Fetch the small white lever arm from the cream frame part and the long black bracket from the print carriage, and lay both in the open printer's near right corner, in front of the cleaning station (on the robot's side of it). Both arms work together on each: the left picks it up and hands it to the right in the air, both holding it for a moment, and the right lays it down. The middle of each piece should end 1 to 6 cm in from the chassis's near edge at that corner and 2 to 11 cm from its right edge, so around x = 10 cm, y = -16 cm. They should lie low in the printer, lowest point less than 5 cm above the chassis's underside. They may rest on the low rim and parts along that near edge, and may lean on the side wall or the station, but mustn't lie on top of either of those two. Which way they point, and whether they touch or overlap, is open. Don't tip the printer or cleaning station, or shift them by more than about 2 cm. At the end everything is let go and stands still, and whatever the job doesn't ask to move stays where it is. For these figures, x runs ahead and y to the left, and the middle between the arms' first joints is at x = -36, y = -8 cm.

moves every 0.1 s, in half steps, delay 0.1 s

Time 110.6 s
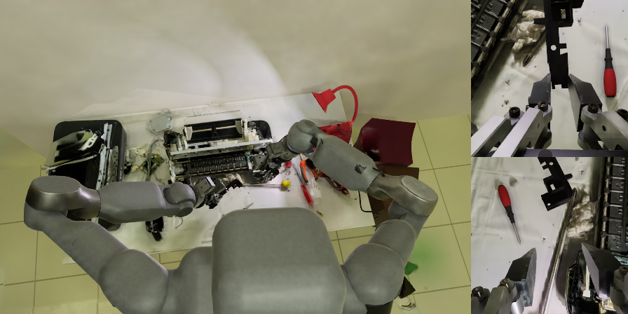C570 R524826348457589483462500592048e621736301 L494834335540587528554502416017e394712298

R487492489500492496500 L513504507500516502490
R491496493502494498500 L505504506500510500490
R495496494502494496500 L503504506502512500490
R493496491500492496500 L508504503502516500490
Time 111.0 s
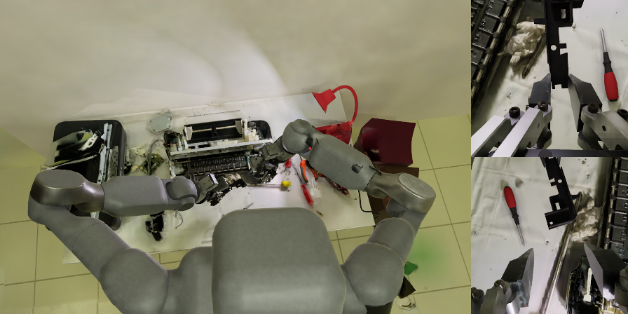C570 R523825346461590482458500591051e620735303 L496834336543587524545503410017e396711301

R492496495500494498500 L506502504500510500490
R496498498 L504502504500510500490
L508502505500516500490
L504502504500510502490
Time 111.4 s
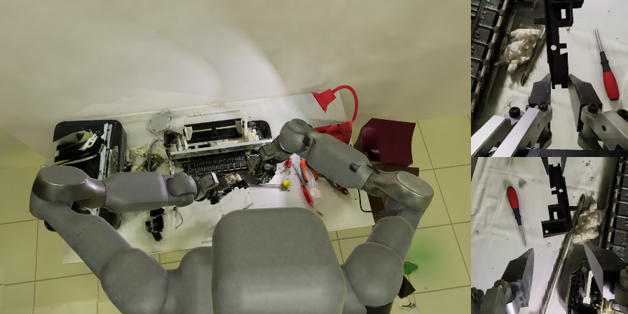C570 R521824346462590481456500590051e619735304 L499834336545587519535502406017e398710303

L497504506
L498504500
L498504498
L498504498
L498504498
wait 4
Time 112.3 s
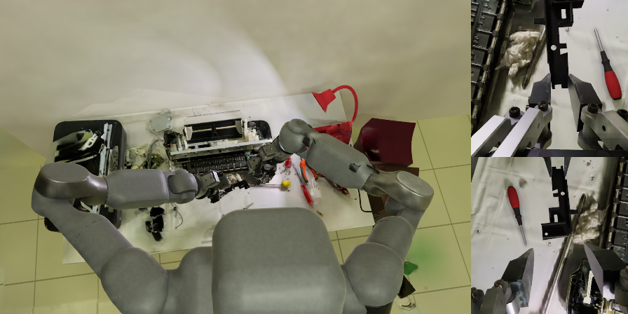C570 R521824345462590481456500590051e619735304 L498835337545587519534503406017e399709304

R490516495502500496500
R481526490505502492500
R475526486504500494500
R483518487
R489518491
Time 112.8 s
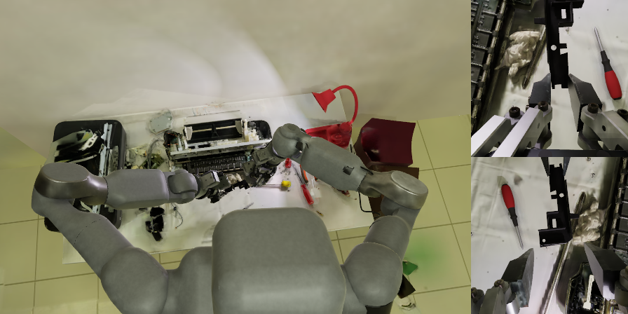C570 R518829344466592484456499590051e616737305 L498835337545587519534503406017e399709304

R491518493
R493518493
R494516496500500498500
R496512496
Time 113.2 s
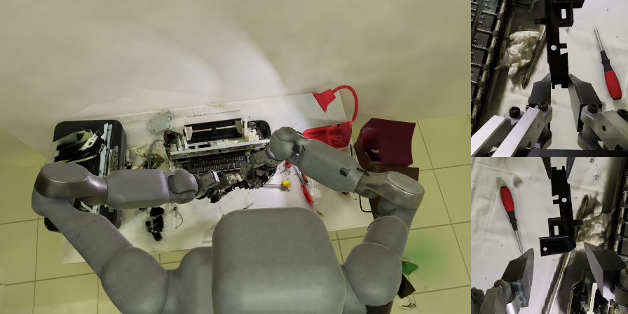C570 R517831344466593484456499590051e615738305 L498835337545587519534503406017e399709304

R494512496
R496516498
R496514496
R498508496500500500460
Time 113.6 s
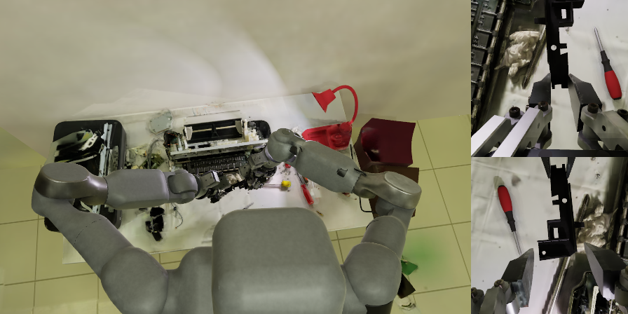C570 R516833343466593484456499590051e614739305 L498835337545587519534503406017e399709304

R500504498500500500460
R500502498500500500460
R500502498498500500464
R500502498498500500464
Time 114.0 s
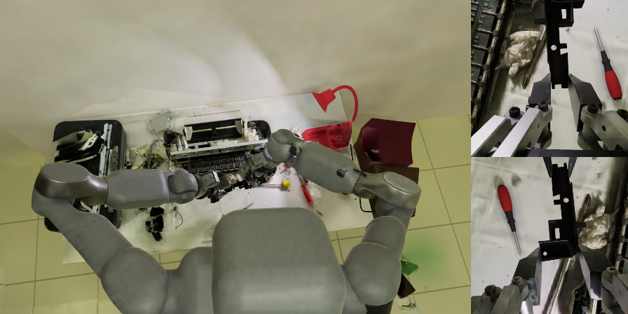C570 R516834343467593484456499590036e614739305 L498835337545587519534503406017e399709304

R500502500500502500464
hold
hold
hold
